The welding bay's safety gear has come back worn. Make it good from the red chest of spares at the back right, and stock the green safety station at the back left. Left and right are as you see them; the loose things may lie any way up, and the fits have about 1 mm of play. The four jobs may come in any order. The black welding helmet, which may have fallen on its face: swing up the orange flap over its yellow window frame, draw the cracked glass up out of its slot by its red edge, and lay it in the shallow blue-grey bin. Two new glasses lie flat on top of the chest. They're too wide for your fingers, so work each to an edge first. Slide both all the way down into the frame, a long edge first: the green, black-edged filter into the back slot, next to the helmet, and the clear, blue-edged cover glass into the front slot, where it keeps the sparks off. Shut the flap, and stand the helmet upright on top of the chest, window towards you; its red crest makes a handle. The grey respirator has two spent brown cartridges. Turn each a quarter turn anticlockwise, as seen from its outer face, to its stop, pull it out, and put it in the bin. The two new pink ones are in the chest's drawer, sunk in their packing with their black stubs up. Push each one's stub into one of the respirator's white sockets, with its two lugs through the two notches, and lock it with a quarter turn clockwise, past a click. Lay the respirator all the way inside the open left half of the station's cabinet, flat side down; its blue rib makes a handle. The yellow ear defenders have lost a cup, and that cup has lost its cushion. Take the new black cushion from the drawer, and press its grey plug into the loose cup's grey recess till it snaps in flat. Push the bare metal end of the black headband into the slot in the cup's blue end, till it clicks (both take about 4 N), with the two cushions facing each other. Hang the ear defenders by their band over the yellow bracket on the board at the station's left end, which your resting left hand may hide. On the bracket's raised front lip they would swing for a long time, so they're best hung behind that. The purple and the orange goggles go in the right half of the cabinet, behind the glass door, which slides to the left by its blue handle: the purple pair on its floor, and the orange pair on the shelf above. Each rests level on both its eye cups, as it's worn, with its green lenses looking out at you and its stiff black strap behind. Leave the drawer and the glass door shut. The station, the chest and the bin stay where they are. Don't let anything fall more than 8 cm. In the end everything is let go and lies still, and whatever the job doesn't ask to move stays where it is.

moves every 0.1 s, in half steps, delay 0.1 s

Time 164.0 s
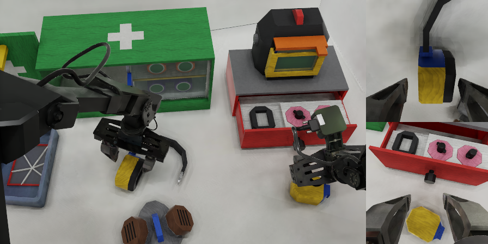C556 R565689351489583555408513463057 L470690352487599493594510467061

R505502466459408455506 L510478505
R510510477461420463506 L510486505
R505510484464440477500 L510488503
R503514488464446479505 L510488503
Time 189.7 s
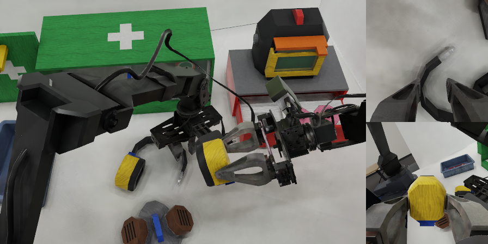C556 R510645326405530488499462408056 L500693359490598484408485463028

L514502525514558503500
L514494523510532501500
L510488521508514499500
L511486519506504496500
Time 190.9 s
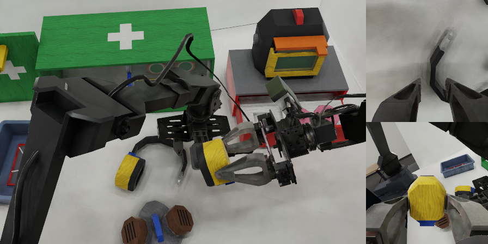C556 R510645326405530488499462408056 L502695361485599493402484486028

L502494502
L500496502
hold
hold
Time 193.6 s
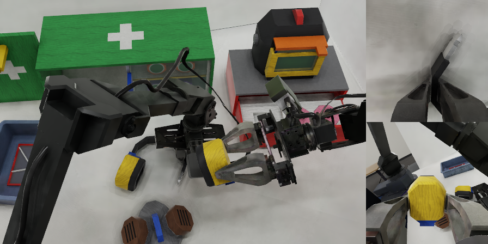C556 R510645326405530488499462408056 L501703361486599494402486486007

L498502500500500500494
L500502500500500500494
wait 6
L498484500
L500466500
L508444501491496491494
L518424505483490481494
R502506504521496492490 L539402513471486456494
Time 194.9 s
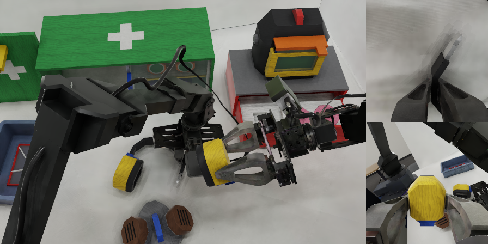C556 R510645326405530488499462408056 L500699359489598486402487484007

R505508508540490481490 L555386518463482437494
R509510517564484471490 L572376524473490436494
R510510523577478466490 L588374527486500443494
R510510527583476462490 L603376522500510448494
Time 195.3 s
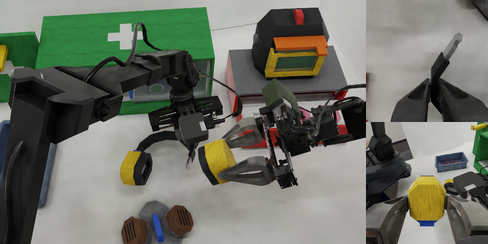C556 R512648329412547494503492400056 L508684362522592467404515477007

R510510529585474461490 L609376521504514450494
R512508531585472463490 L609376521508516450494
R511508535585472463490 L609374519508518448494
R513506537585472465490 L605380514510520451494
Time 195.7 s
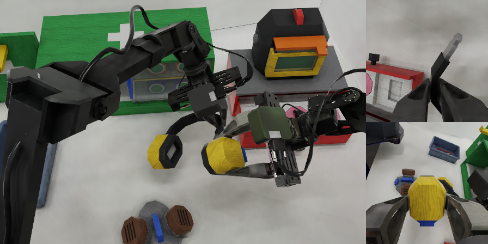C556 R516652334426566509523538410056 L524667366544583466410541484007

R511504537585470465490 L597390512510522453494
R513506535581470466490 L582412506507518462494
R515512533579470466490 L566428501506516470494
R512510527562474471490 L544450497506510480494
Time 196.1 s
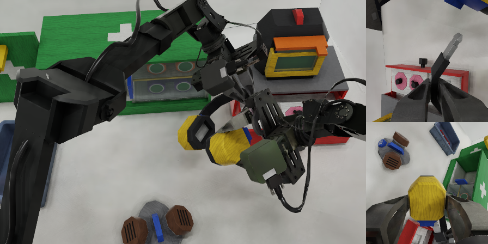C556 R519653342436570532548568445056 L536654368557573464420560494007

R508508521548480478490 L528464496503506488494
R505504512529488488490 L520474496503504492494
R502502506512496495490 L516476495502504494494
L516478495504504494494
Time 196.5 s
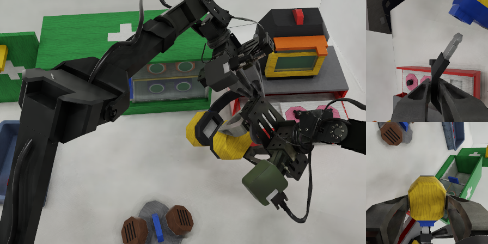C556 R521654345440569540559573464056 L537652368559572463422562496007

L516476495502502494494
L514482495
L508484497
L504488498
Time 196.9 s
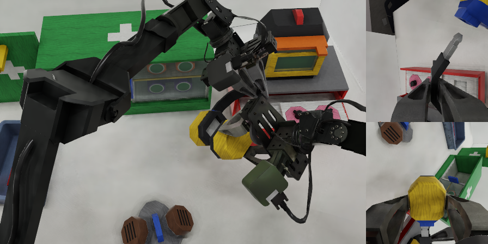C556 R521654345440569541559573465056 L539651368560571463423564497007

L502490500
L500490502
L500492502
L498492500
L500492502
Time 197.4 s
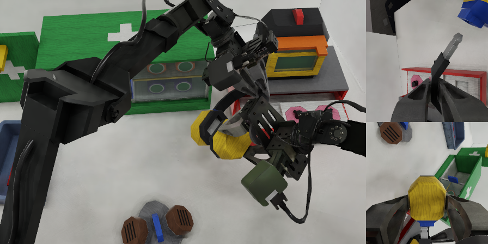C556 R520654345440569541559573465056 L539650368560571463423564497007

L500496502
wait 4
L494500498
L493502491
L489500489
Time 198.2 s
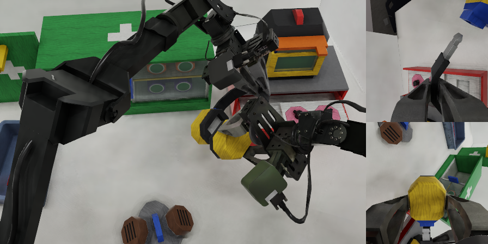C556 R520654345440569541559573464056 L539649367561571463423564497007

L489504487498502502494
L493504491
L492506495
L494506496
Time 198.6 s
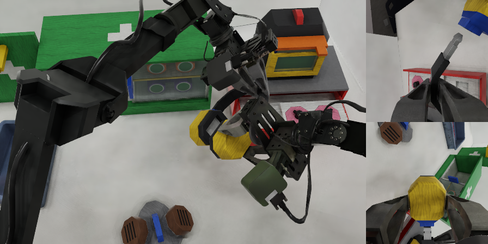C556 R520654345440569541559573464056 L539648366560571463423564497007

L494506498
L494506498
L494506500
L494506498
L496506498
L496504502
hold
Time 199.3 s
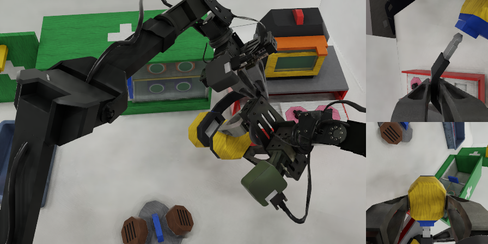C556 R520654345440569541559573464056 L538649366560571462423564497007

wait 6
L496498498
L495498492
L493500489
L493502489
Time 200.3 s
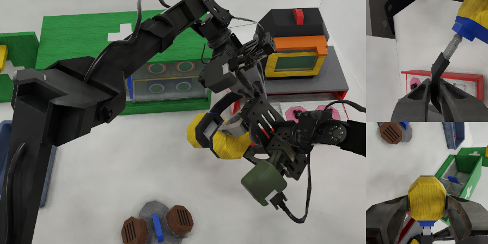C556 R520654345440569541559573464056 L537649365560571462423564498007

L493502489
L493502489
L493500489
L495500488
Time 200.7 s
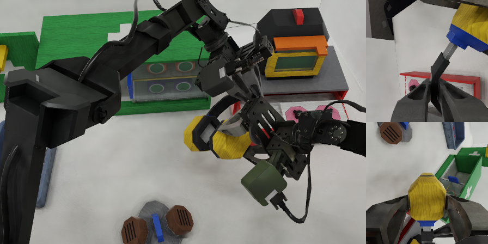C556 R520654345440569541559573465056 L536649363559571462423563498007

L495500490
L495502490
L493502487
L493502487
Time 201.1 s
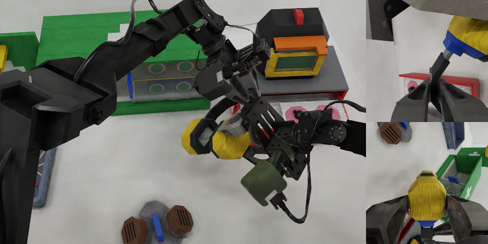C556 R520654345440569541559573465056 L535649361560571463423564498007

L493502487
R504500502 L493502485
R504500502 L493502485
R504502502 L493502485
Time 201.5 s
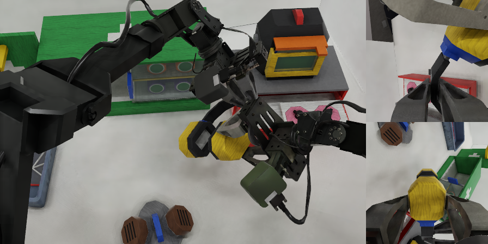C556 R520654345440569541559573465056 L533649360560571463423564498007

R502502500 L493502485
R504500502 L493504483
R506502504 L491504481
R506502506 L492504479
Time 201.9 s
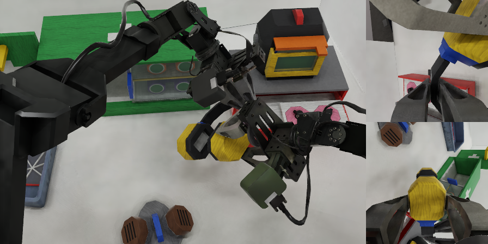C556 R519654344439569540559573466056 L532649359561571465423564497007

R508504507 L492504477
R509504511 L493504481
R511502513 L495506484
R513502515 L499506484
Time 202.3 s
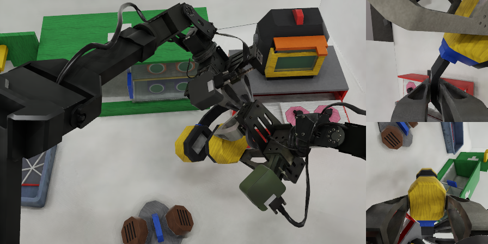C556 R518654343438569539560573466056 L531649358561571465424564497007

R513504515 L499506484
R513504515 L499506484
R513502515 L497504486
R513504515 L497506486498504502494
R513502515 L497506486
R513504515 L499506484498506502494
R513504515 L497508486496506504494
